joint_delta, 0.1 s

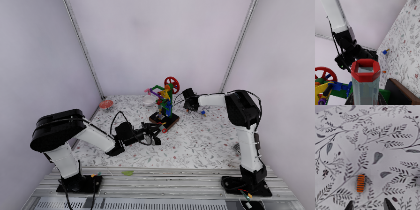R joints 29 125 90 -20 29 40, 515 -239 77, 67 -21 -71, -37 -93 -7, 34. L joints -58 101 31 70 6 72, 220 6 184, 43 -90 1, -26 -13 -96, 24. Camera -176 4 666, 77 2 -64, 1 -100 -2

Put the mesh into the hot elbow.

R494518508510514500501 L500500500500500500476
